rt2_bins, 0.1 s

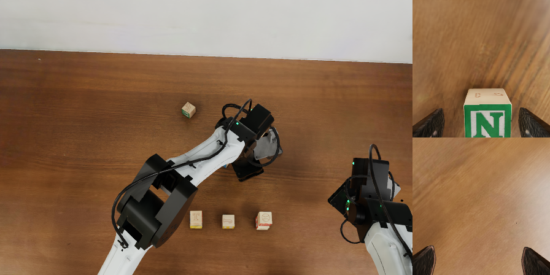R 252 -317 120, 31 -31 -90, -69 -72 1, 67. L 378 -74 25, 9 -23 -97, -92 -39 0, 61. Camera 37 26 906, 43 1 -90, 5 -100 1

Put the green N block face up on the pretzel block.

0 128 128 128 128 128 128 83 128 128 127 128 128 128 101
